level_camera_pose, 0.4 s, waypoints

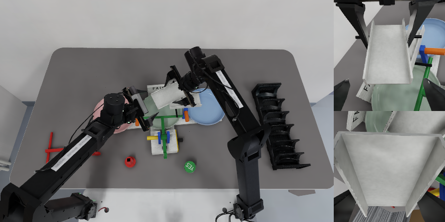R 22 699 405, -59 80 3, 47 38 -80, 68. L -52 679 355, 65 46 60, 46 39 -80, 85. Camera 896, 1 90 43, 100 -1 0
R506675351441580503547538420068 L487670339565546560546539420085

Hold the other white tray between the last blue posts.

R505675352440580503547538420027
